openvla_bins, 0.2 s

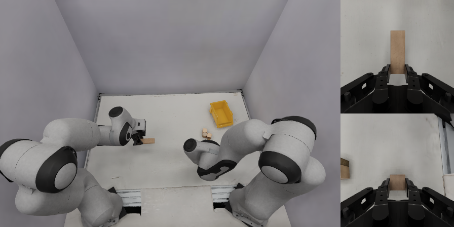R 212 313 1142, 37 50 79, 3 84 -55, 28. L -179 160 1135, 22 52 83, 3 84 -53, 28. Camera 1168, 1 -55 -84

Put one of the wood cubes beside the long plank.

128 128 128 128 128 128 1 128 128 128 128 128 128 0
